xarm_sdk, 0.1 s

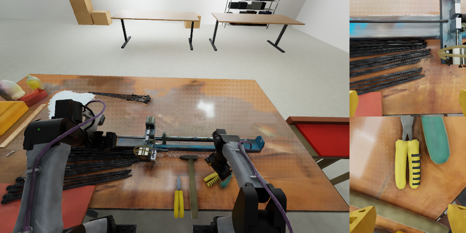R 242 -246 121, -3 -6 -100, -86 -51 6, 66. L 273 265 319, 49 -2 -87, -2 -100 2, 93. Camera -48 -24 799, 70 -2 -72, 0 -100 3
right.set_servo_cartesian([242.3, -245.8, 120.8, 176.8, -2.0, -59.3])
right.set_gripper_position(608)
left.set_servo_cartesian([273.0, 265.1, 319.1, 179.0, -29.4, -0.5])
left.set_gripper_position(850)

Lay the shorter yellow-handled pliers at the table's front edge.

right.set_servo_cartesian([241.3, -242.8, 114.2, 178.9, -0.3, -61.3])
right.set_gripper_position(602)
left.set_servo_cartesian([272.9, 265.0, 319.2, 179.0, -29.4, -0.5])
